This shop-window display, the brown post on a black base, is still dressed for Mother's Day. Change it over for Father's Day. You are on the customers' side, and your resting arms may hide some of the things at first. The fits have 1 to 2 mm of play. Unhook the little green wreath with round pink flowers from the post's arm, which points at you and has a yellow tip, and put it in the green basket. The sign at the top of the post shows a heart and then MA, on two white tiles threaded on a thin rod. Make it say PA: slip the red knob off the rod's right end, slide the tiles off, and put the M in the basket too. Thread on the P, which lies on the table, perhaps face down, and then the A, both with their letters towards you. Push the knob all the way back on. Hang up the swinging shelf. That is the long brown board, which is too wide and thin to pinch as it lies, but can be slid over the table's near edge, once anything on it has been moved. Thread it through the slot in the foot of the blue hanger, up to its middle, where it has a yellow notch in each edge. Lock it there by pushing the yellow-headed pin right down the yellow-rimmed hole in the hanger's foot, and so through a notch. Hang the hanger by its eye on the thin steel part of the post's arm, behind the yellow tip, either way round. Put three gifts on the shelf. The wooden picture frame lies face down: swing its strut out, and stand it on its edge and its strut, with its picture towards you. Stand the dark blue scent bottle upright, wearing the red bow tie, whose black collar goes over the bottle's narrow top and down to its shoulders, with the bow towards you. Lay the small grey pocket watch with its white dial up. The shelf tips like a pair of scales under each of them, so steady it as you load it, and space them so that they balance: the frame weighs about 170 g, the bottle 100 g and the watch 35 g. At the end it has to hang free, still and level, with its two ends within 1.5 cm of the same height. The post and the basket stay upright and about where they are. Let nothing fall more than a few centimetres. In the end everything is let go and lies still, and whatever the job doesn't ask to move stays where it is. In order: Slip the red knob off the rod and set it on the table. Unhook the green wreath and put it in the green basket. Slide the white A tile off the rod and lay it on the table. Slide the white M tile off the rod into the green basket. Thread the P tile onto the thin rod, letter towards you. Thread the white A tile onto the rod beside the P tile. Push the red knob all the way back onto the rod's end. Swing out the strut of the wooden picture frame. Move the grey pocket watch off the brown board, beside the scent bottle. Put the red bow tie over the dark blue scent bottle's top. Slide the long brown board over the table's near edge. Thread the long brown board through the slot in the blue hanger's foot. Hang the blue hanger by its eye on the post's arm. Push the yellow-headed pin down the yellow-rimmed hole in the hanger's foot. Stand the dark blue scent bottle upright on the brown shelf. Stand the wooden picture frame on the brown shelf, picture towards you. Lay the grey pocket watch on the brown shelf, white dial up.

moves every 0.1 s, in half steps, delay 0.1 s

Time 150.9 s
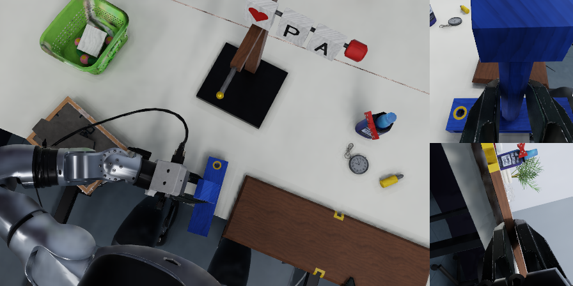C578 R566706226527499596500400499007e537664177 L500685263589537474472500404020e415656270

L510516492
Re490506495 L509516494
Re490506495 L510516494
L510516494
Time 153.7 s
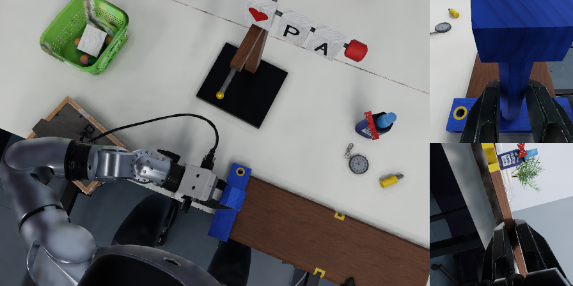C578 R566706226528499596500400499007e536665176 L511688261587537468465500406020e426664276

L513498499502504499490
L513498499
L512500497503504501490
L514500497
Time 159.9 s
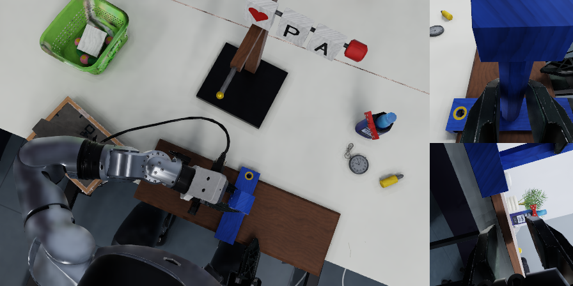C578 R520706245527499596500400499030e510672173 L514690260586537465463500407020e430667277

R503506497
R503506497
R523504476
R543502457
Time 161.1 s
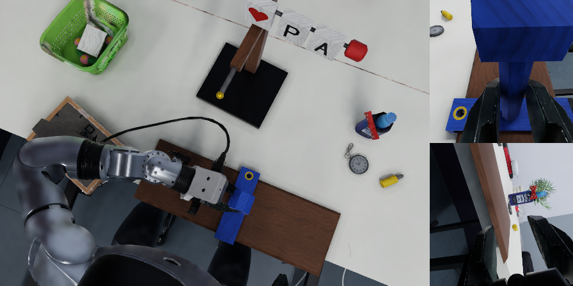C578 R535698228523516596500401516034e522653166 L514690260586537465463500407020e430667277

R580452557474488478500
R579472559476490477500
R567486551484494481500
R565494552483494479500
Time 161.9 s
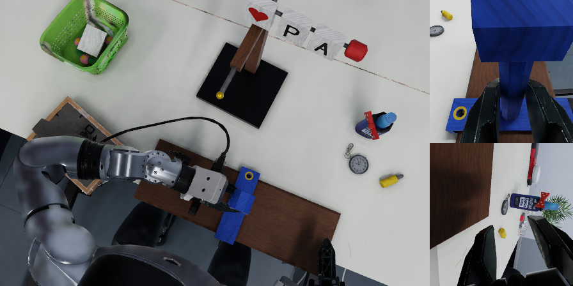C578 R554695245514540591476413542035e542643176 L514690260586537465463500407020e430667277

R562504549480500478500
R564506548479502478500
R568506553475502475500
R555504543481502479500
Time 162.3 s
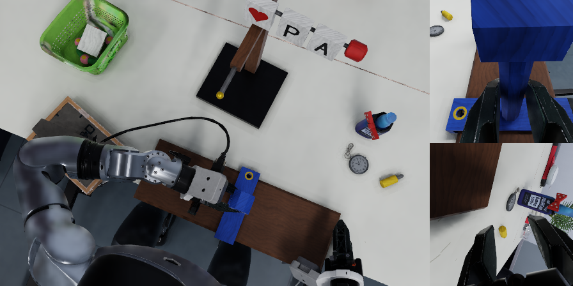C578 R563697254517551584464424554035e549643184 L514690260586537465463500407020e430667277

R555506536476506482500
R559508541470508479500
R564504552464506475500
R562512538461510477500
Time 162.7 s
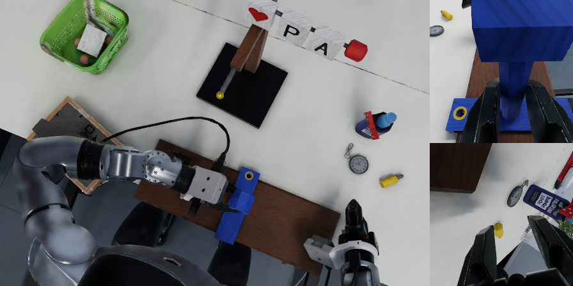C578 R571698263524561575455438564035e554643193 L514690260586537465463500407020e430667277

R554518524458512480500
R549516520458512480500
R537506511470508484500
R535496512473510485500
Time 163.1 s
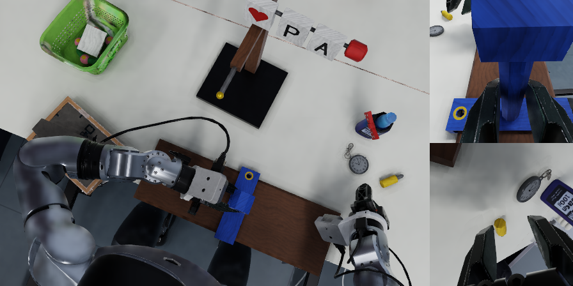C578 R576703267532575558454459579035e557649201 L514690260586537465463500407020e430667277

R536486514474510482500
R532480522479510485500
R533482513477510485500
R531480514478512487500
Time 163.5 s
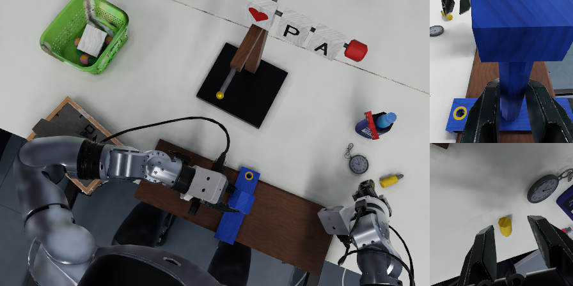C578 R579704269538582543455476586035e558653207 L514690260586537465463500407020e430667277

R530478516480512487500
R529478514475514486500
R529474514473514487500
R527474513479512489500
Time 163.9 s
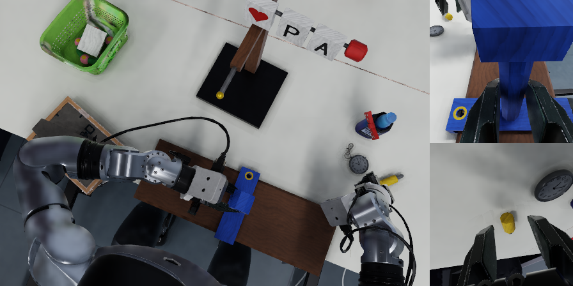C578 R581703271545585527458494590035e558655214 L514690260586537465463500407020e430667277

R522478506491510493500
R517478506500508496500
R513474512507506495500
R510474515509504496500
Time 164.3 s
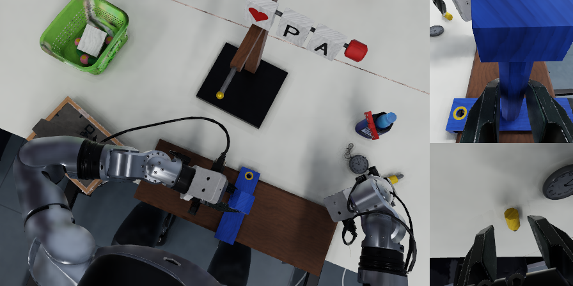C578 R583704269547586518461503592035e557656218 L514690260586537465463500407020e430667277

R509474518509502496500
R510472520511502496500
R508476516509502496500
R506486509506502498500
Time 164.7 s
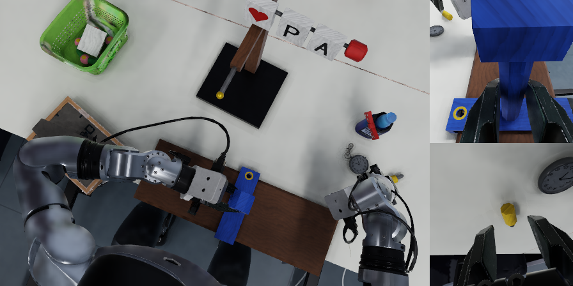C578 R584702271548585520461500592035e557655218 L514690260586537465463500407020e430667277

R504490505
R503494501
hold
hold
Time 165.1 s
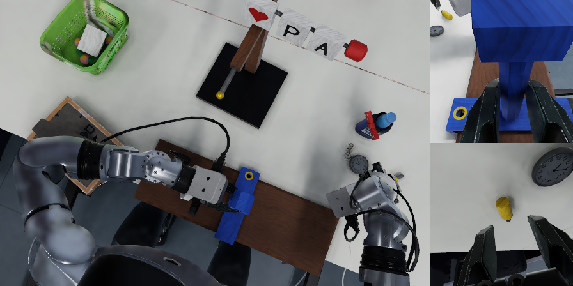C578 R584701272549585521461499592035e557655219 L514690260586537465463500407020e430667277

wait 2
R507514502
R514526503
R519532503
R516530502
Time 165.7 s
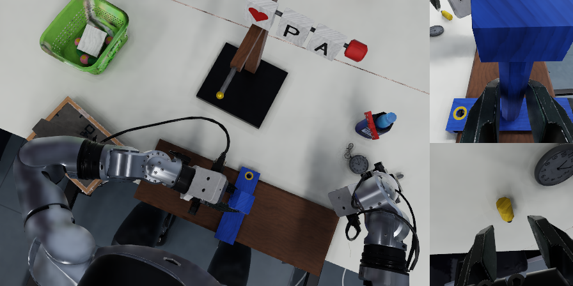C578 R586703272549585521462499593035e557656220 L514690260586537465463500407020e430667277

R512524502
R509522501
R507520502
R507520502
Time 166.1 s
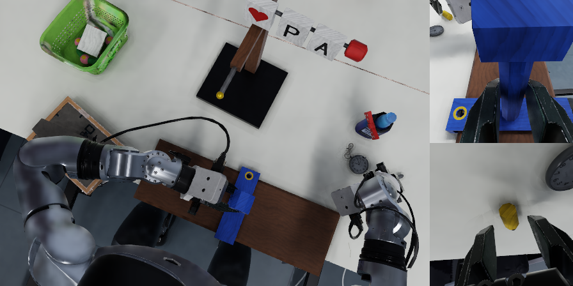C578 R588706272549585521462499593035e557657221 L514690260586537465463500407020e430667277

R504514500
R504512500498498501490
R503510503498498501490
R501510502498498501470
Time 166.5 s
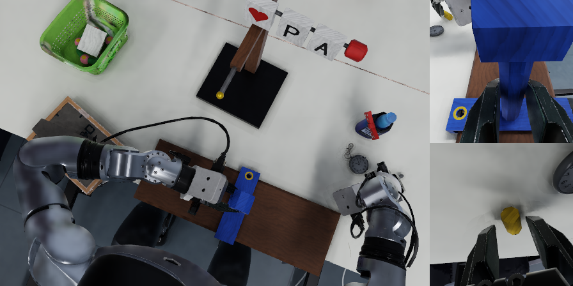C578 R590708273549585521462499593028e556658222 L514690260586537465463500407020e430667277

R498508501498498501475
R497506499498498501486
R497506499498498501486
R496506500498498501486
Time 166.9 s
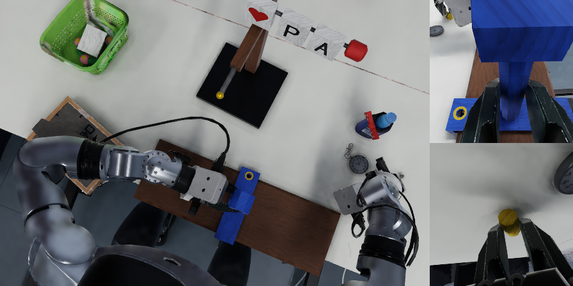C578 R590708273549584521462499592015e556658223 L514690260586537465463500407020e430667277

R496506500
R496506500
R497506499
R497504499
R496504500
R496504500
R497504499
R497504499
R497504499
R497504499
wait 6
R491472499500500504490
R487442499499502509490
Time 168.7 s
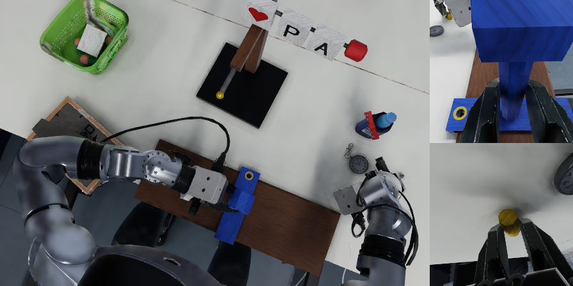C578 R590708273549585520461500592015e556657223 L514690260586537465463500407020e430667277

R462442502499506524490
R448452510500512532490
R433470511499512541490
R430474513500512543490
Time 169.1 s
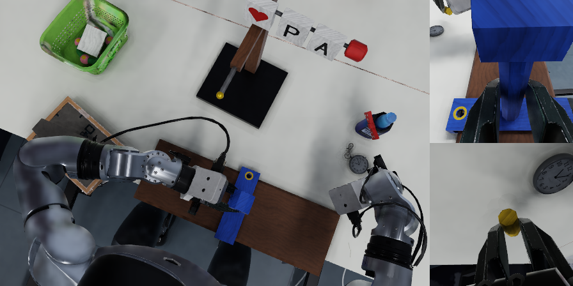C578 R581703272534593515465498594015e557655223 L514690260586537465463500407020e430667277

R433474509500514545490
R433476509499514546490
R433474509499516546490
R431474510499514546490e503484507
